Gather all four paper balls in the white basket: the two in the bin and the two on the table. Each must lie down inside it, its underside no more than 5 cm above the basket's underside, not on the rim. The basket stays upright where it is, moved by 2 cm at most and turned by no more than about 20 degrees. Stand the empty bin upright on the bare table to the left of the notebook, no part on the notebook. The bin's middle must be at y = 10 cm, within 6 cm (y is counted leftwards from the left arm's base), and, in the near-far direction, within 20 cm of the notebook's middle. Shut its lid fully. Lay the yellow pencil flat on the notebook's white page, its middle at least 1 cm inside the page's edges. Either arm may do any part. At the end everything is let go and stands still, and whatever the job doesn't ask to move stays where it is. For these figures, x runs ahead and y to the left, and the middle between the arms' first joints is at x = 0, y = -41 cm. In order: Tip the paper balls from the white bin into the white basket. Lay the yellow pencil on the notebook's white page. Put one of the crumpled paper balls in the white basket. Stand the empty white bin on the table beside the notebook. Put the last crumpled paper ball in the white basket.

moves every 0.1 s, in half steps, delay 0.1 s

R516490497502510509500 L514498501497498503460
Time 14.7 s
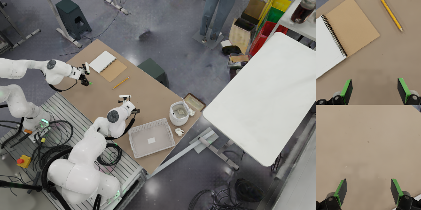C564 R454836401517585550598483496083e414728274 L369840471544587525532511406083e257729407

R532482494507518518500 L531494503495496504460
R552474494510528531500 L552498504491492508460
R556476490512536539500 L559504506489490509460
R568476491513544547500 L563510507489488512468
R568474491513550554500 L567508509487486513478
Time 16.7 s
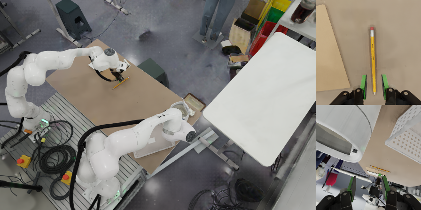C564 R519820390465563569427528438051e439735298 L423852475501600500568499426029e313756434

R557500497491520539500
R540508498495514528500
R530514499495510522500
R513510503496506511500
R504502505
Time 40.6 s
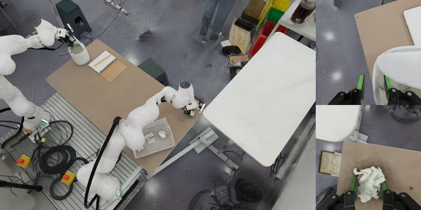C564 R565862407522597487450500413041e460779338 L323833553534590526560500420037e269733431

R500504500500500500460
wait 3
R494472492501502502490 L488466492
R486440483503504503490 L476434484
R453412453505510503490 L474404488498500501463
R426410429507514505490 L483404501497500503463
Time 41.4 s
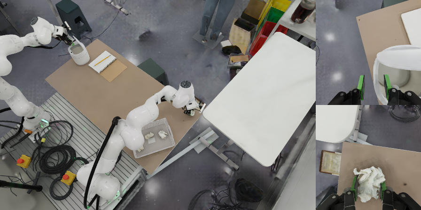C564 R564858406521597487449500414040e460776337 L322827552534590527560501420037e266732428

R406434409507516505490 L504406517497500503466
R409446406508518504490 L512404518498500501475
R410458403509520505490 L532412517498500501485
R405462404508520506490 L553426513500498503494
R403470401508522506490 L582468508
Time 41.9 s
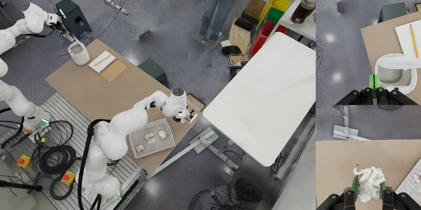C564 R541839383513599492434502425040e441744316 L324800555535590526560500420000e262731425

R406478402508522506490 L594504500
R403496401509520508490 L570530481
R403506401508520506490 L541530471
R408532408508520506490 L481536456
R413550414508518506490 L448544452
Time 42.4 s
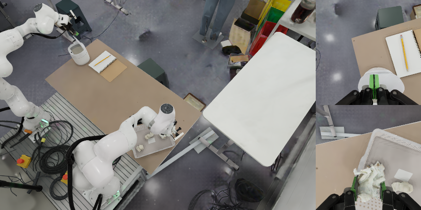C564 R517837358505600496421501439040e431730287 L341802551534591526560500420000e267732426

R437584433505516506490 L428556451
R455604452504514505490 L432562452
R479594481503510503490 L448574462
R495570497503506500490 L463580474
R502526506503502500526 L483562488
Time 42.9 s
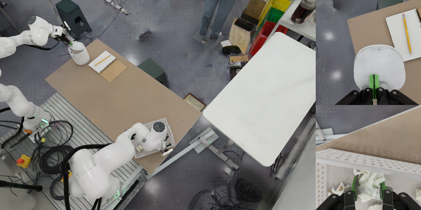C564 R504858344500600499414500450040e429729278 L326818539534591526561500420000e257729418

R497508503501500502526 L495540497
R498498501501500502526 L498514501
R497498500501500502519 L498506501
R497458500501500502510 L497472500500502500540
R497418500 L496444498500502500540
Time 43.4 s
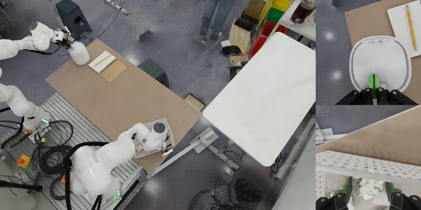C564 R504860345500600500414500450065e429729280 L325825538534590526561501420001e257730418

R499378498500500500517 L483422488498500501540
R498374494500500500517 L472424482497498503540
R497408497497500500513 L473446480498500501540
R497436497497500500505 L480466485498500501540
R500476497 L489490493500498503540
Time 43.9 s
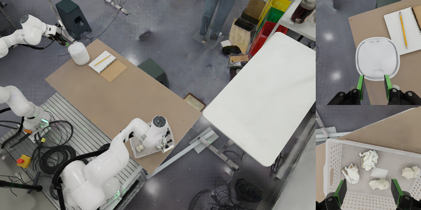C564 R504834345500600500414500449083e423729265 L321808535535590525560499420043e250729411

R499492498 L496498498500498503535
R499502496 L500500500501500502526
L497500503501500502517
L497500503500500500508
hold
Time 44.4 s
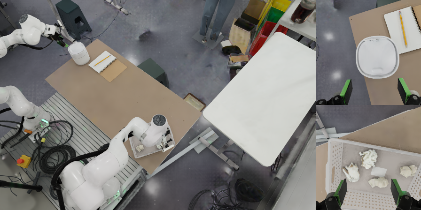C564 R504832345500600500414500449083e423729265 L320808534534590526560500420083e249729410

hold
hold
hold
hold
hold
